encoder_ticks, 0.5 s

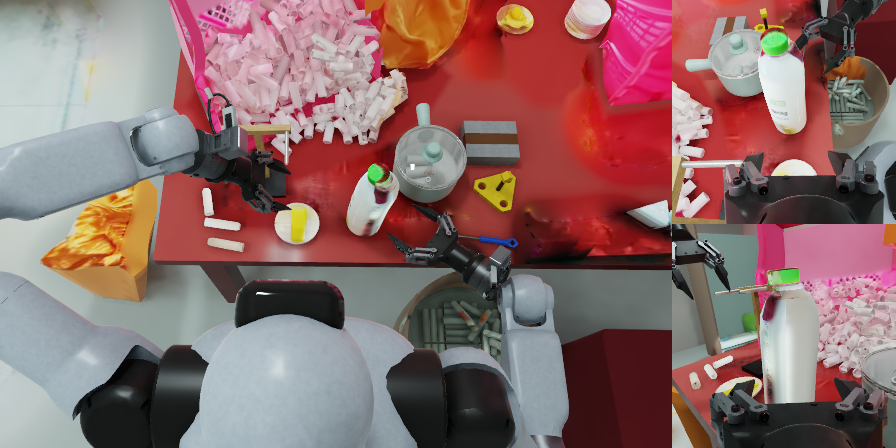R joints -90 59 44 109 29 -5 -56, 385 -184 127, 63 75 -18, 75 -66 -10, 90. L joints 111 39 -70 -116 -73 20 30, 403 49 232, 9 -57 -81, -100 -5 -7, 74. Camera -39 -33 1208, 36 -1 -93, 0 -100 1
1022,2724,2553,3289,2380,1989,1415,90,3311,2496,1249,725,1219,2280,2384,74

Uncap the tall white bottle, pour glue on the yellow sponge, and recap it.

1023,2723,2552,3288,2381,1989,1415,90,3427,2822,1120,1093,1234,2102,2709,70
